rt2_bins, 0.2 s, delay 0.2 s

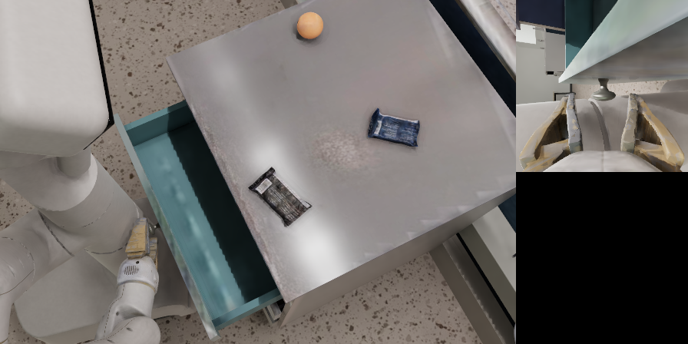R 92 -50 -166, 26 89 -37, 7 -40 -92, 65. Camera 264 -400 1003, 9 34 -94, 97 -25 0

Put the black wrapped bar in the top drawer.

0 128 115 147 116 119 148 144
